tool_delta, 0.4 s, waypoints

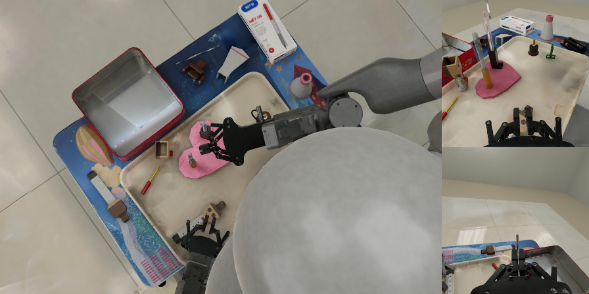R -28 1007 158, -96 13 -24, -27 -27 92, 1. L -24 1168 25, 24 34 91, 97 0 -26, 9. Camera 1241, 0 99 16, 100 0 0

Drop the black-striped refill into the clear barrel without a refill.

R502504515498507516499 L500500500500500500499
